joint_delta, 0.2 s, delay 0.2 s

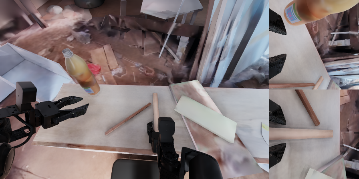R joints 7 -28 49 -126 -49 29 -67, 322 -52 13, 71 1 -70, 1 -100 0, 45. L joints 26 19 27 -144 -6 56 -60, 365 292 144, 65 -44 -63, -56 -83 -1, 46. Camera 170 24 560, 55 8 -83, 7 -100 -6

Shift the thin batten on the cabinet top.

R499497493469481523477503 L514527412480502507556499
